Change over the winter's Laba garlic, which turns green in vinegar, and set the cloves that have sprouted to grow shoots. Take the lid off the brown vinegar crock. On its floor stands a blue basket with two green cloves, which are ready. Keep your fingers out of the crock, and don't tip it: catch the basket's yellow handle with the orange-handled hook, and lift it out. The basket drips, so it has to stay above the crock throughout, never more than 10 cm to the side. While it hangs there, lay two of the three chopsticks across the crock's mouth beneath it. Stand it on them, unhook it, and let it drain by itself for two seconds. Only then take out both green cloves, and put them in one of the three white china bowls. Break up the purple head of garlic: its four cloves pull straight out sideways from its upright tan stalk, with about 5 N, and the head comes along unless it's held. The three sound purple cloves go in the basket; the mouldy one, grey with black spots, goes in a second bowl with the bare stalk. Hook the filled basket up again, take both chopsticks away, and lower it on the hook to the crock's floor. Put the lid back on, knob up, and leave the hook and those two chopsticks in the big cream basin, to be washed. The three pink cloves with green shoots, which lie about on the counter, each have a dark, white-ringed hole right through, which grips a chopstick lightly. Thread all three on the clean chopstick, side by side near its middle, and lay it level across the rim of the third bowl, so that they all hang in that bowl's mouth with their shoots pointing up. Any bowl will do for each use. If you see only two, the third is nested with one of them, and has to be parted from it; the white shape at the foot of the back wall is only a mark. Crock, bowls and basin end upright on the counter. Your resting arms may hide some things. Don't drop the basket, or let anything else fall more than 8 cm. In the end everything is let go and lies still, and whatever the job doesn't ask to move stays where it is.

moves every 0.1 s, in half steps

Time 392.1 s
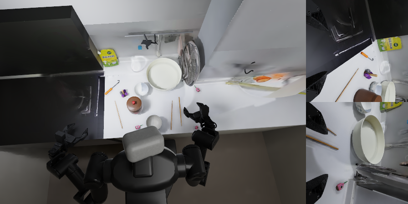C573 R561776331471559576594501535093e561765211 L372773291525558578594503467092e413757184

Re525490490
Re552478481
R506500498e564472477
R507500497e562468478
R507500497e560464479
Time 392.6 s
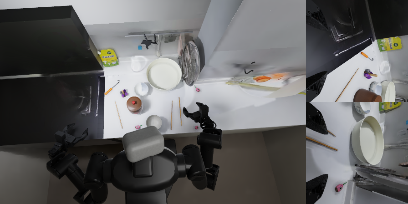C573 R559776331470558576593502536093e572760207 L372773291525558578594503467092e413757184

R507502497e559462481
R517504496e568454479
R523504497498502494500e573446479
R524502498499504493500e575440481
R521502501501504494500e573434482
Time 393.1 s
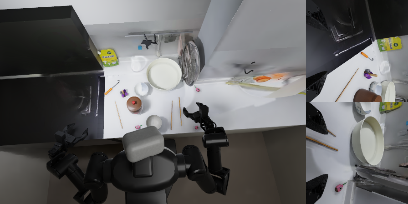C573 R560776331470558576593500536093e584751203 L372773291525558578594503467092e413757184

R507500499e574430486
R507500499e573428492
R504498499e570424495
Re567422500
Re565420504
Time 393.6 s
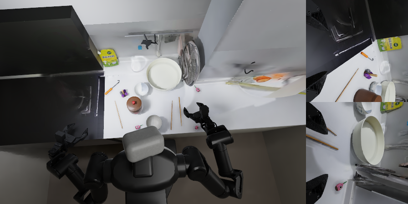C573 R561776330471558576593499536093e597737201 L372773291525558578594503467092e413757184

Re562418509
Re560416513
Re556414519
Re553414524
Re548414528
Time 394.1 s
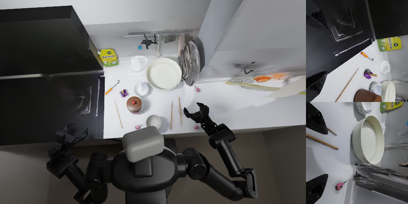C573 R562776330471558576593500536093e607722203 L372773291525558578594503467092e413757184

R497502503e545414533
R497502503e542412538
R496502501e537412542
R494502502e532414546
R491502502e529418551
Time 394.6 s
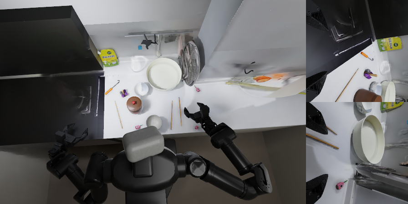C573 R562776330471559576593499536093e614706208 L372773291525558578594503467092e413757184

R491502502e524418555
R491502502e521420560
R491502502e517420566
R490500503e514418571
R490500503e510412582
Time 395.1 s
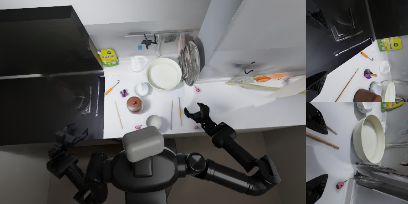C573 R562776330472559576593499535093e617694215 L372773291525558578594503467092e413757184

R490500503e507412587
R485500504e505428579
R480502504e504444569
R478502505499500506500e502458560
R475502505499500506500
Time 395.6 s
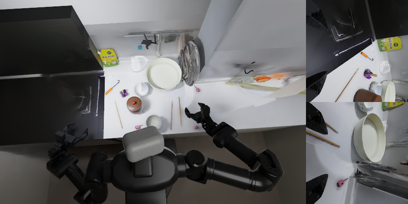C573 R564776330473560576594498535093e618685222 L372773291525558578594503467092e413757184

R475502505499500506500
R478498505501500507500e502488532
R478498505502500509500e501488530
R478500505501500507500
R479500506501500507500
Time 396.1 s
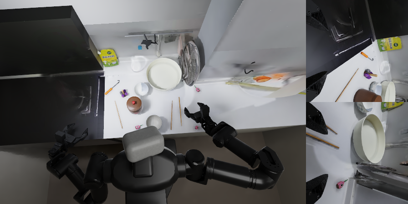C573 R562776330472559576594499535093e618683224 L372773291525558578594503467092e413757184

R487502503
R494504499
hold
hold
hold
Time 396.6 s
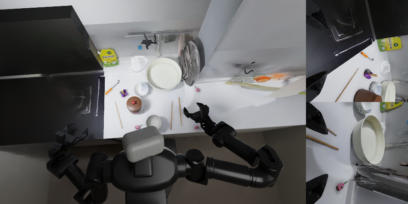C573 R561777330471559575594501535093e618683226 L372773291525558578594503467092e413757184

hold
R469498487492492496460
R439498472485482494460
R400486460479472494460
R386486451473466489460
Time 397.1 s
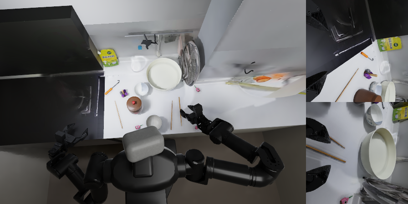C573 R548779322466572560588502547049e618684231 L372773291525558578594503467092e413757184

R373478454474462490470
R374476458475464492480
R375478457474464490491
R376478459474464490500
R395478469481470495500
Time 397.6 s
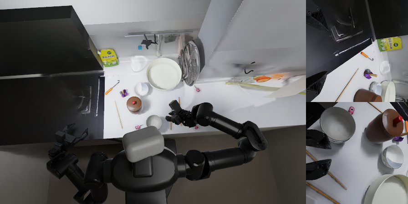C573 R518776307460588525570511571024e615702257 L372773291525558578594503467092e413757184

R414484477485476497500
R458494490492488496500
R486498499
R504502502
hold
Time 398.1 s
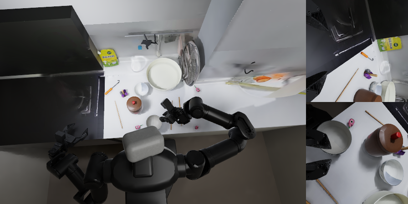C573 R510774306459590518564514576024e608709270 L372773291525558578594503467092e413757184

hold
R494516499
R487530503
R480544501
R477552500
R482548497
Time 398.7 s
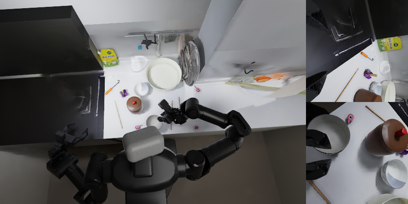C573 R507782307460590519564513576024e606713272 L372773291525558578594503467092e413757184

R487540497
R493522498498500501476
R495508497498500501476
R499500498500500500485
hold
